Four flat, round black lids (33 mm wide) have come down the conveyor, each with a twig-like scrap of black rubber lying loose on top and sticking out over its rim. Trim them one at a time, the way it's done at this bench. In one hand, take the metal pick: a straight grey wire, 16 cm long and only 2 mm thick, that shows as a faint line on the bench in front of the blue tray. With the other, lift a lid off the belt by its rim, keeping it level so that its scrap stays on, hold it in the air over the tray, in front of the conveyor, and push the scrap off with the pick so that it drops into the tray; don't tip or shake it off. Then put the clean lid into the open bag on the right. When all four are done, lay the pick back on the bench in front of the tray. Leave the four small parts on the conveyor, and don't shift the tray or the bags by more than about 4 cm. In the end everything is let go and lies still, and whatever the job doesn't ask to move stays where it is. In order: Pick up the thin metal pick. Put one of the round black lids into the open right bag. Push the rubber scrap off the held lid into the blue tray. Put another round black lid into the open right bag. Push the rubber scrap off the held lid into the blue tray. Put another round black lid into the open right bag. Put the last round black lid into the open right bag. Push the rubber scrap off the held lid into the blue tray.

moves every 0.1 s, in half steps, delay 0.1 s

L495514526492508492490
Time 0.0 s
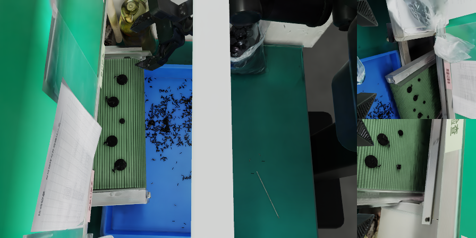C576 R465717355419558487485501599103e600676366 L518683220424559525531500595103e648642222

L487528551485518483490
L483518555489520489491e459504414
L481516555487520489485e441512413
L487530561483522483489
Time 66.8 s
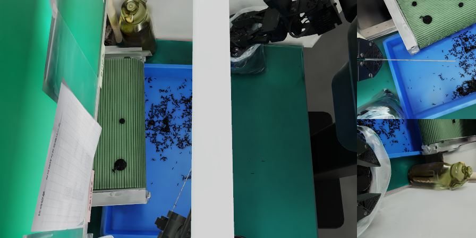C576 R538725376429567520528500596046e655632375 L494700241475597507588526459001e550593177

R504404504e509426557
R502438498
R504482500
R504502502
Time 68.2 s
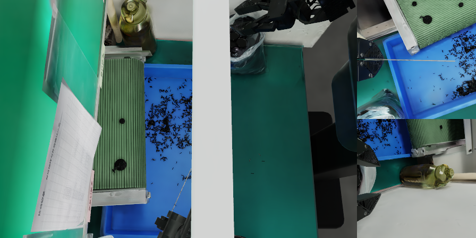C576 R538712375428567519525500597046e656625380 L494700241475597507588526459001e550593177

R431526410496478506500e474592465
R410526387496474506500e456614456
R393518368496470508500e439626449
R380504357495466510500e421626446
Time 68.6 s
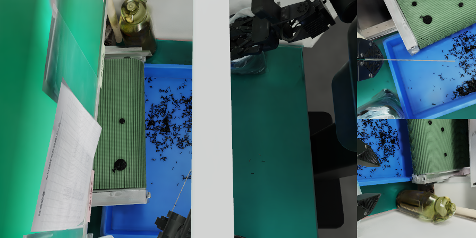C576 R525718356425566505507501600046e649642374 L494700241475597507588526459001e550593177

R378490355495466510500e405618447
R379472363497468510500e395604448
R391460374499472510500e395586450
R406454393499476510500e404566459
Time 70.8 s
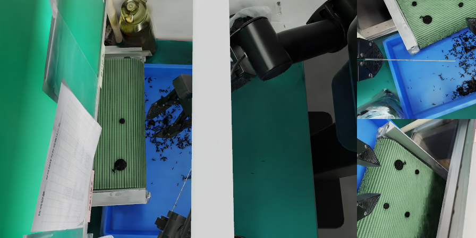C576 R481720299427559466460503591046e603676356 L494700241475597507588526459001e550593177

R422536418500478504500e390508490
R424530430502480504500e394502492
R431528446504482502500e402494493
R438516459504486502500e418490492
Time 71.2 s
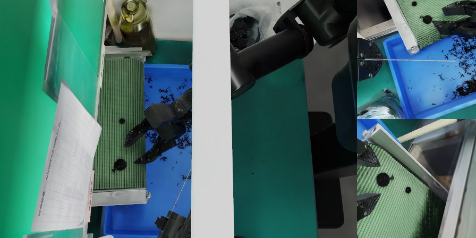C576 R467728283432558455446502584046e584678354 L494700241475597507588526459001e550593177

R451510475504490502500e438490495
R471504486502494502500e462492498
R486502495e484496499
hold
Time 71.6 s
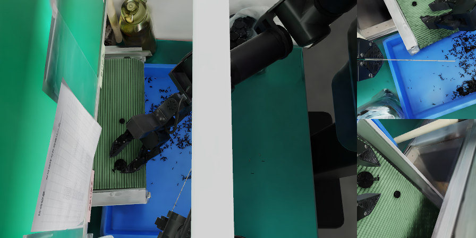C576 R459730278434558452441500581046e572676353 L494700241475597507588526459001e550593177

hold
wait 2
R500506500
R500512500
R502514500
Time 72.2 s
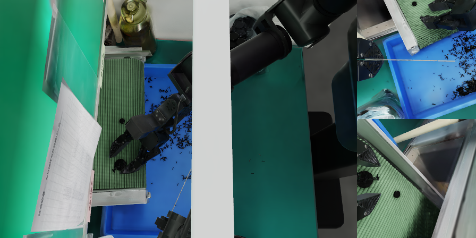C576 R458731278434558452441500581046e572676354 L494700241475597507588526459001e550593177

R500514500e479496527
R500512500e474494535
R497514510
R498508504
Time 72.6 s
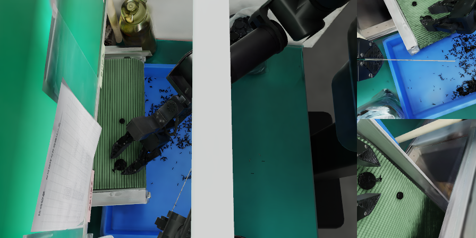C576 R458733278434557452441501581046e569675357 L494700241475597507588526459001e550593177

R500508502
R500506502e479492525
R500506502e474492531
R498506508
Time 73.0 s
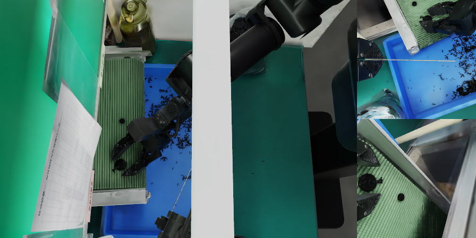C576 R459734277434557451441501581046e567675359 L494700241475597507588526459001e550593177

R500508506
R500510506
R500500500
R500500500500500500500
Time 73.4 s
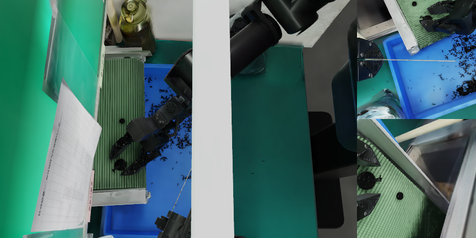C576 R458734277434557451441500581046e565674361 L494700241475597507588526459001e550593177

hold
hold
R502502502500500500476
R502500502500500500476
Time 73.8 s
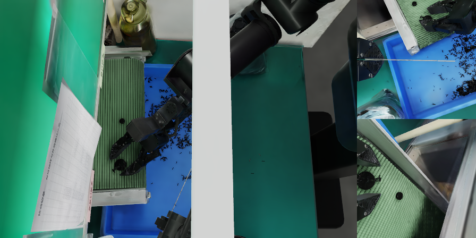C576 R458734277434557451441500581043e565674361 L494700241475597507588526459001e550593177

R502500502500500500482
R502502502500500500492e491496510
R500492502500500500492e487494517
R498482502502500500492
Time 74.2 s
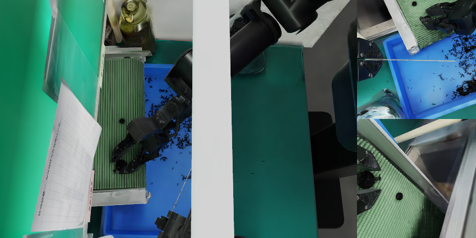C576 R458734277434557451441501581031e565674362 L494700241475597507588526459001e550593177

R498462502
R498446498
R494462500e487492519
R494484502e487494515
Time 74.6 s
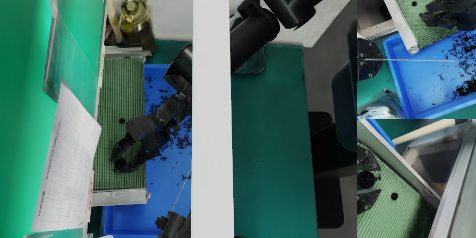C576 R459727277434557451441501581031e564673364 L494700241475597507588526459001e550593177

R496496502
hold
hold
R506496496498498500490e504502502
R523494489496496502490e522508499
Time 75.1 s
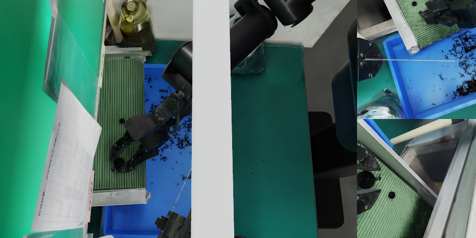C576 R458726277434557451441500581031e563673365 L494700241475597507588526459001e550593177

R545490480492494502490e550516495
R567488476488490501490e575522490
R581482480486490503490e597522487
R588480497488494501490e615518488
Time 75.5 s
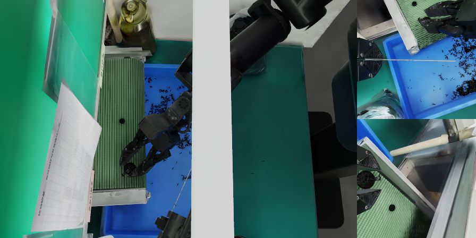C576 R468723273436552444435502576031e574676364 L494700241475597507588526459001e550593177

R593480513492496502490e627510485
R592482535e635498485
R593488555500500500490e637486485
R588494571504502498490e631474485
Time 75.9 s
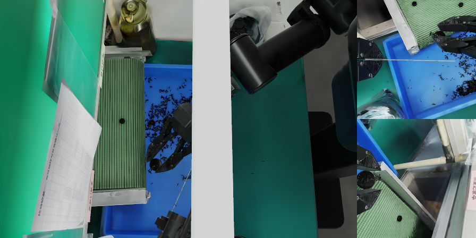C576 R486719277437548439432503573031e598677362 L494700241475597507588526459001e550593177

R584500579508504496490e621466487
R578504580512504495490e605462488
R566504574512504493490e587462489
R551502559510502495490e563468491
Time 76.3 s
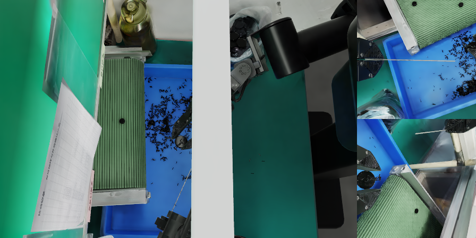C576 R501718292437554444432498573031e620671359 L494700241475597507588526459001e550593177

R532502538506502496490e538478494
R513500517e516490497
R502498506
hold
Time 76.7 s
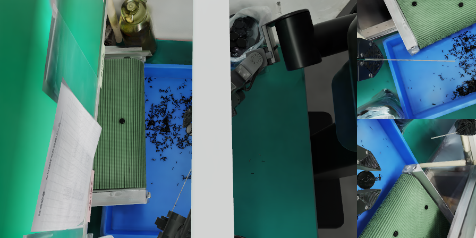C576 R507719298438558446432496574031e627667358 L494700241475597507588526459001e549593177

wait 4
L496508504e488502507
L489526515498498500499e461506524
L484548537e427516546
L490568566e408534565
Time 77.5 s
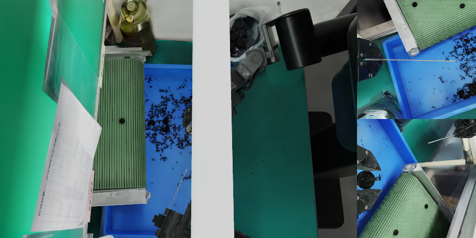C576 R507719299438558447433496574031e627667358 L491703243474596506588526461001e545594181

L503576584e410552573
L517572589e426560570
L520552569502504496499e453546550
L516528533e481522521
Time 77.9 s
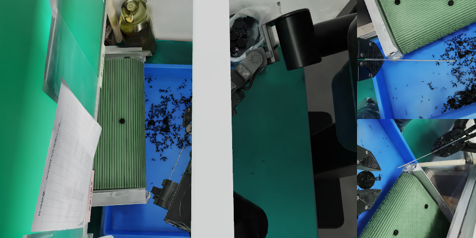C576 R507719299438558447433496574031e627667358 L491715258474596506588526460001e530602192

L506510506
hold
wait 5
L507502510
L513506519498500500499
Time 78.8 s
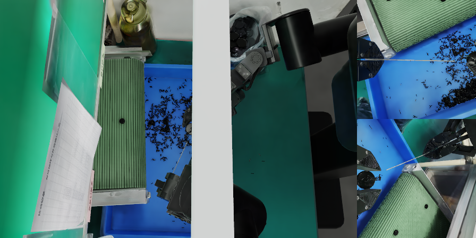C576 R507719299438558447433496574031e627667358 L492717260475597507588526460001e527604195

L521506527
L520504531
L518504533
L516504531
